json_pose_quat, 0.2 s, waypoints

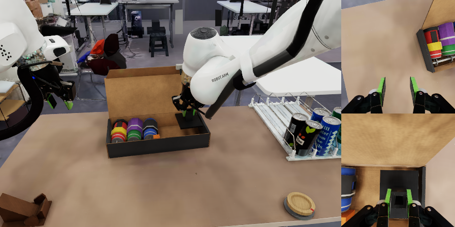R 622 -77 100, 38 3 -93, 10 -99 1, 29. L 528 336 202, 33 -7 -94, -19 -98 0, 45. Camera -149 53 564, 85 -7 -52, -8 -100 0
{"right": {"position": [0.622, -0.077, 0.100], "rotation": [0.006, -0.980, -0.051, -0.192], "gripper": 0.029}, "left": {"position": [0.528, 0.336, 0.202], "rotation": [0.017, 0.981, -0.092, 0.172], "gripper": 0.045}}

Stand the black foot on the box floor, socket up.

{"right": {"position": [0.626, -0.078, 0.068], "rotation": [0.009, -0.979, -0.050, -0.197], "gripper": 0.000}, "left": {"rotation": [0.016, 0.981, -0.092, 0.171]}}
